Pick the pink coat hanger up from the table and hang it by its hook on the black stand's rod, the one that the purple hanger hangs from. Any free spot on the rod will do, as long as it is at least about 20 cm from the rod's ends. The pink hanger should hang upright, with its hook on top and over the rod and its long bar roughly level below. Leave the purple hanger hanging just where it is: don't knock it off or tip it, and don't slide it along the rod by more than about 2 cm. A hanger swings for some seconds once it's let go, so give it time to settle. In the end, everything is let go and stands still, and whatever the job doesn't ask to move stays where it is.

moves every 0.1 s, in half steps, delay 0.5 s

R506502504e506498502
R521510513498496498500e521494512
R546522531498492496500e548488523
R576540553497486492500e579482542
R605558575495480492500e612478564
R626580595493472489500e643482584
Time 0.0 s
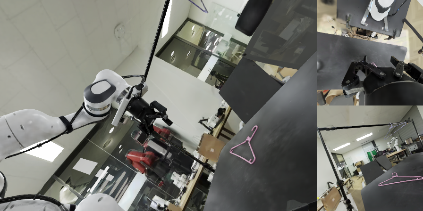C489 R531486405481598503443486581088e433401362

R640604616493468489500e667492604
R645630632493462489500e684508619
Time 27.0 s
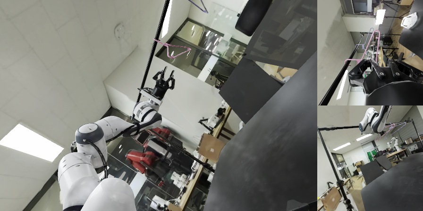C489 R622438451565501424499600501040e482428429

hold
hold
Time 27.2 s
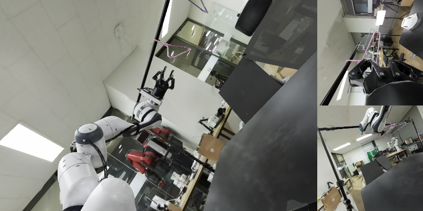C489 R621438450565501424499600500040e482427429

hold
hold
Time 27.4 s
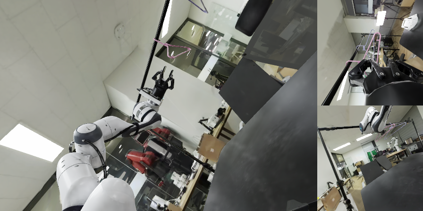C489 R620438450564500424500600500040e481426428

hold
hold
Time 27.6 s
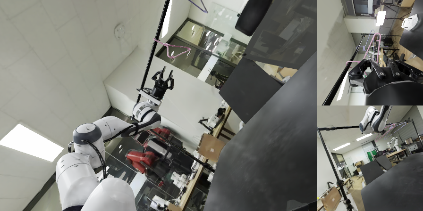C489 R620437449564500424500600500040e481426428

hold
hold
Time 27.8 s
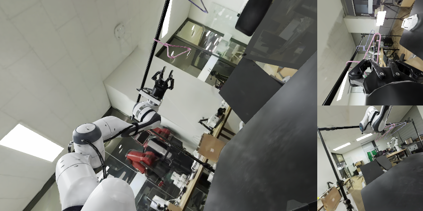C489 R620437449564500424500600500040e481426428

hold
hold
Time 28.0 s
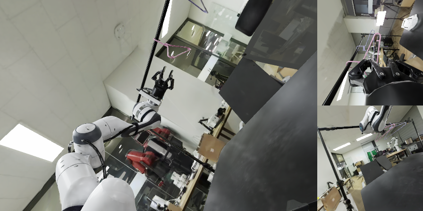C489 R620437449564500423500600500040e481426428

hold
hold
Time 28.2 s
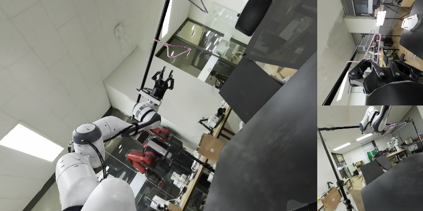C489 R620437449564500423500600500040e481426428

hold
hold
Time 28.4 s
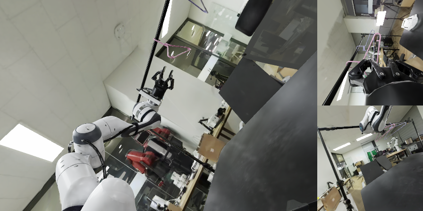C489 R620437449564500423500600500040e481426428

done
